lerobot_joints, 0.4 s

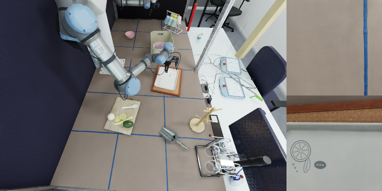R joints 47 -48 81 -78 118 70, 614 -166 134, 11 11 -99, -20 -97 -13, 35. L joints -91 -87 -92 -73 -134 17, 404 868 208, -22 1 -98, -7 -100 1, 87. Camera 425 -1094 1037, -3 56 -83, 100 6 0
{"right_j1.pos": 47.0, "right_j2.pos": -47.8, "right_j3.pos": 80.7, "right_j4.pos": -78.2, "right_j5.pos": 117.7, "right_j6.pos": 69.8, "right_grip.pos": 40, "left_j1.pos": -90.9, "left_j2.pos": -86.8, "left_j3.pos": -92.1, "left_j4.pos": -73.4, "left_j5.pos": -134.3, "left_j6.pos": 17.2, "left_grip.pos": 100}

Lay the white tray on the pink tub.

{"right_j1.pos": 50.3, "right_j2.pos": -63.1, "right_j3.pos": 85.4, "right_j4.pos": -68.3, "right_j5.pos": 118.7, "right_j6.pos": 69.9, "right_grip.pos": 40, "left_j1.pos": -90.9, "left_j2.pos": -86.8, "left_j3.pos": -92.1, "left_j4.pos": -73.4, "left_j5.pos": -134.3, "left_j6.pos": 17.2, "left_grip.pos": 99}
